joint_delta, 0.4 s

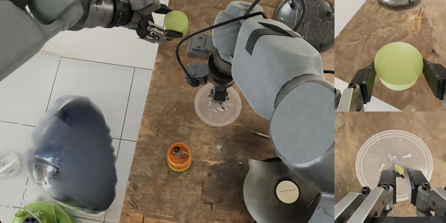R joints -138 -70 57 64 62 -14 -48, 573 -225 25, 0 0 -100, 100 -2 0, 15. L joints -8 -77 51 -46 -52 20 36, 708 -114 107, 31 -70 -64, -92 -40 0, 55. Camera 202 -161 960, 33 4 -94, 13 -99 0

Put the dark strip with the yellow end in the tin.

R605548484626494469506494 L500500500500500500500488
